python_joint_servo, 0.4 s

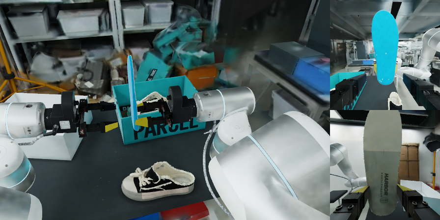R joints -33 104 -6 123 -62 15 14, 585 -47 316, 0 100 0, 100 0 0, 56. L joints 42 96 13 124 62 24 -17, 588 23 325, -1 -100 -9, -100 1 0, 83. Camera 1 4 761, 79 -19 -59, -23 -97 0
right.servo_j([-0.572, 1.812, -0.098, 2.140, -1.075, 0.268, 0.240])
right.gripper.move(0.056)
left.servo_j([0.734, 1.676, 0.226, 2.165, 1.086, 0.426, -0.288])
left.gripper.move(0.083)

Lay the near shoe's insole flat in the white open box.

right.servo_j([-0.572, 1.812, -0.098, 2.140, -1.075, 0.268, 0.239])
right.gripper.move(0.015)
left.servo_j([0.673, 1.688, 0.224, 2.182, 1.055, 0.450, -0.282])
left.gripper.move(0.084)
